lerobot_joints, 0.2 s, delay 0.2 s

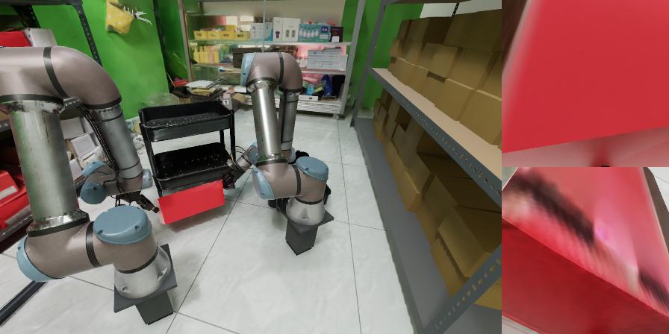R joints 75 -51 138 -160 -42 58, 409 -71 110, 1 76 -65, 98 11 15, 0. L joints 84 -60 139 -165 -124 -107, 369 242 131, -11 -55 -83, -96 -14 23, 0. Camera -499 191 835, 76 -38 -53, -44 -90 0
{"right_j1.pos": 74.5, "right_j2.pos": -51.0, "right_j3.pos": 137.9, "right_j4.pos": -160.3, "right_j5.pos": -42.1, "right_j6.pos": 57.6, "right_grip.pos": 0, "left_j1.pos": 83.6, "left_j2.pos": -60.3, "left_j3.pos": 139.0, "left_j4.pos": -165.1, "left_j5.pos": -124.4, "left_j6.pos": -107.0, "left_grip.pos": 0}

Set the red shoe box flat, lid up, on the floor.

{"right_j1.pos": 70.1, "right_j2.pos": -39.4, "right_j3.pos": 143.6, "right_j4.pos": -190.3, "right_j5.pos": -35.1, "right_j6.pos": 48.2, "right_grip.pos": 0, "left_j1.pos": 79.0, "left_j2.pos": -45.7, "left_j3.pos": 148.5, "left_j4.pos": -211.9, "left_j5.pos": -120.1, "left_j6.pos": -111.7, "left_grip.pos": 0}
